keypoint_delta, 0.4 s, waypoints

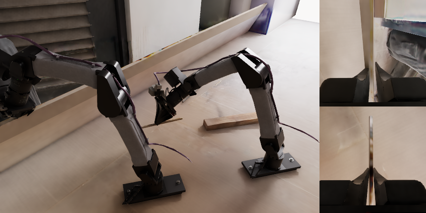R -11 664 846, -76 53 -37, -41 5 91, 10. L -458 498 652, -51 86 -1, -69 -41 59, 10. Camera 746, 0 57 82, 100 0 0

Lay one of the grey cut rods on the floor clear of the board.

R556510426493497511501495493 L496509500510507491496498503
